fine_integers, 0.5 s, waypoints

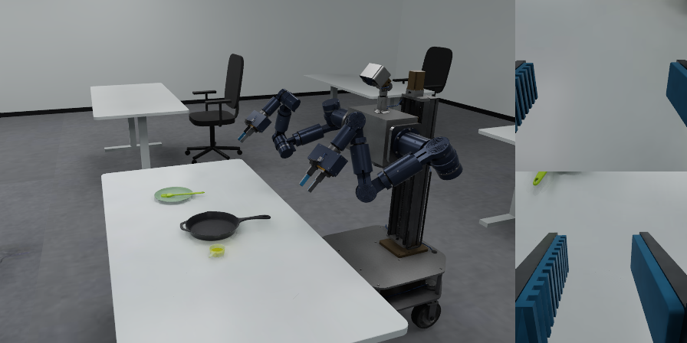R 596 -407 233, 73 0 -68, 0 -100 0, 27. L 591 274 233, 66 0 -75, 0 -100 0, 58. Base. Head 0 48. Camera 1353 1650 859, -36 -87 -34, -92 38 0
59590,-40720,23304,28775,-5,12558,2737,59064,27369,23281,-29411,12,-11021,5764,0,0,0,7,8367

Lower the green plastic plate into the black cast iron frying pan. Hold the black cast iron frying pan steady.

59599,-40743,23318,28763,-21,12568,2590,59068,27365,23285,-29405,11,-11042,5703,2520,227,0,0,8362
